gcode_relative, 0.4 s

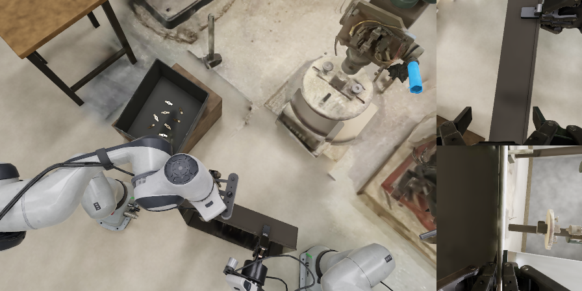R 40 -155 363, 97 -6 -24, 24 2 97, 5. L 76 35 426, -3 -21 -98, -100 -9 5, 88. Camera -18 -6 1343, 28 9 -95, 30 -95 0

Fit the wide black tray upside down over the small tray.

T1 G91 G1 X-10.7 Y0.5 Z0.5 A-0.3 B-1.8 C-0.1 S0.0
T2 G91 G1 X-16.2 Y-30.2 Z-13.6 A-0.1 B0.6 C-3.1 S87.8
